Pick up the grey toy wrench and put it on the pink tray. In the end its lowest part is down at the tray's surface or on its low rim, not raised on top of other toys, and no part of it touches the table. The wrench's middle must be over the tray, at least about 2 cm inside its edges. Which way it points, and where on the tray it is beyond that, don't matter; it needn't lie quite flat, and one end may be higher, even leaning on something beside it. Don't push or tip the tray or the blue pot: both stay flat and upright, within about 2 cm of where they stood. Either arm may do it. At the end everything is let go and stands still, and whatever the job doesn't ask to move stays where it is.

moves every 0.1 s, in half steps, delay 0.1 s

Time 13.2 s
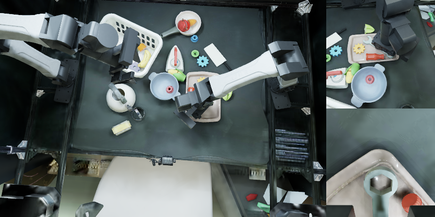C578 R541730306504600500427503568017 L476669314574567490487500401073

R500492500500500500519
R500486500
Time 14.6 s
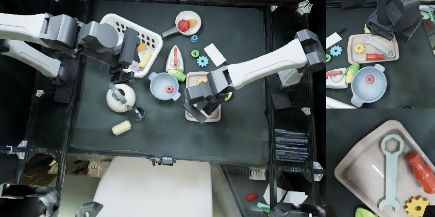C578 R549712308505600501427503569036 L476669314574567490487500401073

R509482501
R505484499
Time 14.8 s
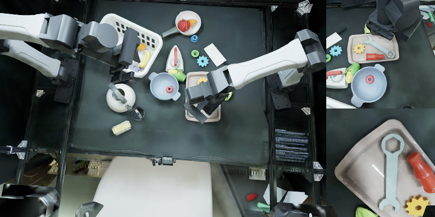C578 R549712308505600501427503569036 L476669314574567490487500401073

R504488498
R503494499
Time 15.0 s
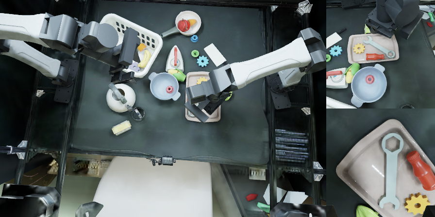C578 R549710308504600500427502568036 L476669314574567490487500401073

hold
hold
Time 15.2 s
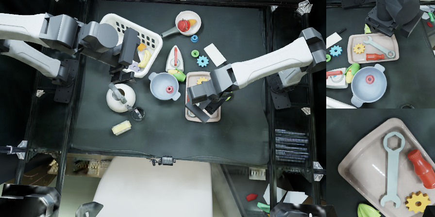C578 R550710308504600500427503568036 L476669314574567490487500401073

hold
hold
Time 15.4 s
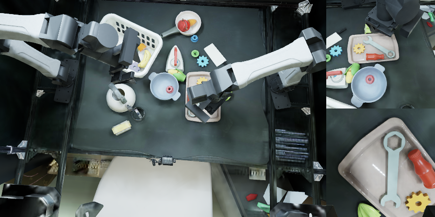C578 R550710308504600500427503568036 L476669314574567490487500401073

hold
hold
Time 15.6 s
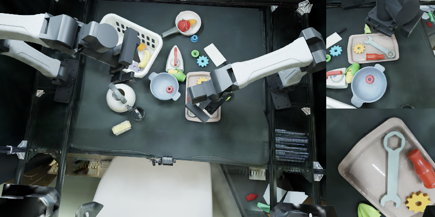C578 R550710308504600500427503568036 L476669314574567490487500401073

hold
hold
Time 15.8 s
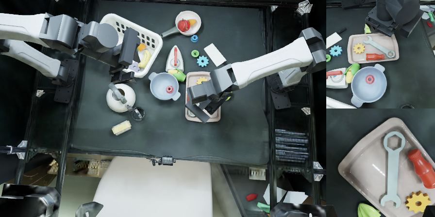C578 R550710308504600500427503568036 L476669314574567490487500401073

hold
hold
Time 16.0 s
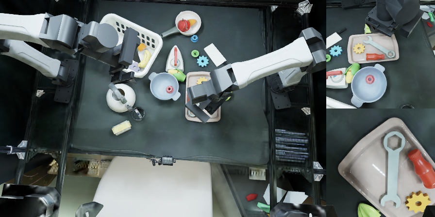C578 R550710308504600500427503568036 L476669314574567490487500401073

hold
hold
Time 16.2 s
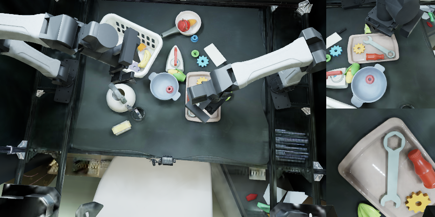C578 R550710308504600500427503568036 L476669314574567490487500401073

hold
